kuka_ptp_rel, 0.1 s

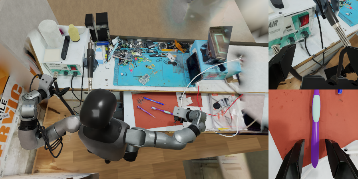R joints -26 -79 34 49 30 -48 80, 198 -331 16, 10 47 -88, 100 -5 8, 32. L joints 60 58 108 -32 -83 63 -46, 156 287 206, 76 -28 -59, -33 -94 1, 82. Camera -58 -142 1021, 32 8 -94, 26 -97 0

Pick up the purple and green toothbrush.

R: PTP_REL {A1 0.12, A2 -0.22, A3 -0.16, A4 -0.27, A5 0.23, A6 -0.24, A7 -0.05}
R: GRIP(29.7)
